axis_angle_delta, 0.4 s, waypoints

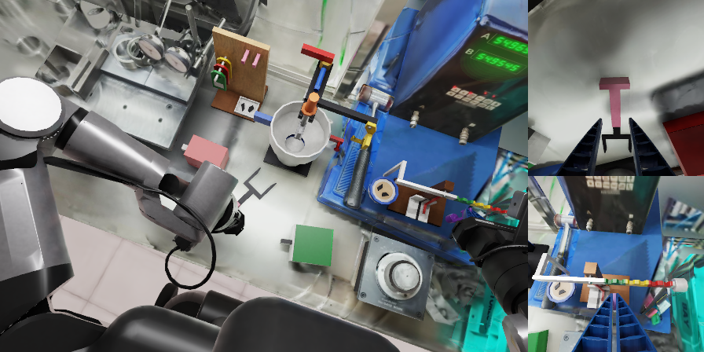R 395 -326 244, 67 7 -74, 11 -99 1, 3. L 277 123 50, 12 -6 -99, 43 90 0, 34. Camera 159 44 882, 26 3 -96, 33 -94 6

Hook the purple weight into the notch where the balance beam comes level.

right position: 0.3 -2.0 1.5; rotation: 0.04 -0.44 -0.89 6.5; gripper: 0.0
left position: 0.0 0.0 0.0; rotation: -0.61 0.41 0.68 0.1; gripper: 3.4
